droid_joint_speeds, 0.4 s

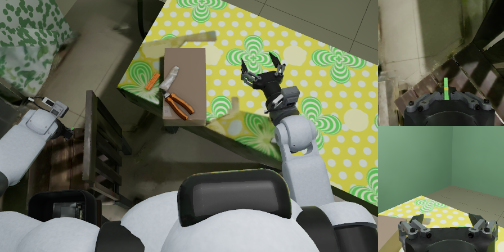R joints -75 76 30 115 14 -25 -7, 545 -214 839, 96 14 -26, 15 -99 0, 90. L joints 25 -34 43 -63 -40 33 16, 464 465 516, 25 2 -97, -58 -79 -16, 8. Camera 33 36 1736, 32 -3 -95, -8 -100 0

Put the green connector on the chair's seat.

[0.00, 0.00, 0.00, 0.00, 0.00, 0.00, 0.00, 0.00, 0.15, -0.34, -0.04, 0.47, -0.07, -0.13, -0.20, 1.00]
